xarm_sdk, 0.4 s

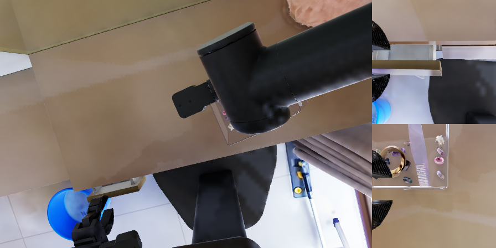R 270 -135 106, -5 -11 -99, 97 22 -7, 31. L 11 282 44, 21 1 -98, -98 -5 -21, 33. Camera 294 -64 855, -13 10 -99, -21 -98 -8
right.set_servo_cartesian([269.8, -135.1, 105.8, -175.9, 5.6, 103.2])
right.set_gripper_position(254)
left.set_servo_cartesian([11.1, 282.0, 43.6, -167.9, 0.0, -87.0])
left.set_gripper_position(269)

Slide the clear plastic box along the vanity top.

right.set_servo_cartesian([267.4, -139.8, 87.6, -175.6, 6.2, 103.1])
right.set_gripper_position(0)
left.set_servo_cartesian([11.1, 282.1, 43.6, -167.9, 0.0, -87.0])
left.set_gripper_position(265)
